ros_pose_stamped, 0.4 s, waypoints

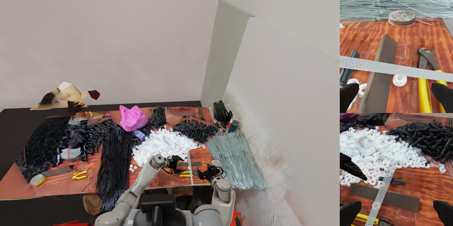R 361 -292 164, 79 25 -56, 29 -96 -1, 82. L 438 -163 51, 6 -84 -53, -100 -8 2, 82. Camera -70 -45 1189, 70 -2 -72, -4 -100 -1
right_pose: {position: {x: 0.3608, y: -0.2916, z: 0.1638}, orientation: {x: -0.873, y: -0.129, z: -0.465, w: 0.073}}
right_gripper: {position: 0.0824}
left_pose: {position: {x: 0.4376, y: -0.1627, z: 0.0514}, orientation: {x: 0.647, y: -0.589, z: 0.351, w: 0.332}}
left_gripper: {position: 0.0824}

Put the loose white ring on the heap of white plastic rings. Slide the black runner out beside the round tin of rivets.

left_pose: {position: {x: 0.4363, y: -0.1659, z: 0.0415}, orientation: {x: 0.639, y: -0.608, z: 0.341, w: 0.324}}
